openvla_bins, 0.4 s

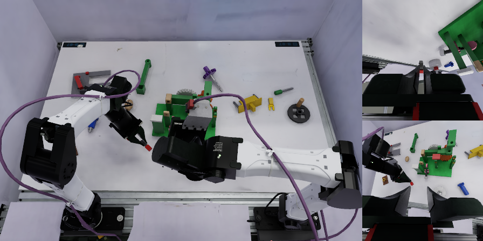R -5 35 774, -17 -53 83, 96 9 25, 43. L -135 72 958, 30 51 80, 70 -69 18, 9. Camera 955, -2 -48 -88

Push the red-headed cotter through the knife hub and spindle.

111 85 133 129 101 136 130 136 108 111 122 134 92 0
